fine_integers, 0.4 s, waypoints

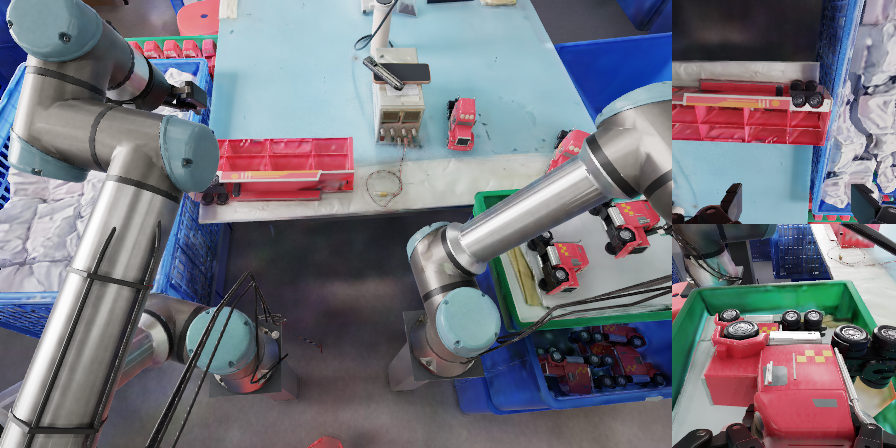R 224 -714 127, -1 70 -71, 100 -3 -4, 68. L 368 287 414, 48 -1 -88, 1 100 0, 87. Camera -163 25 930, 47 -3 -88, -7 -100 -1
22362,-71443,12696,-17925,-17160,-6979,6821,36844,28683,41412,177,26440,-77,8710

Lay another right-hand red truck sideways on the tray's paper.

16367,-70690,5622,-16825,-16152,-8827,2869,36845,28682,41417,177,26440,-78,8709
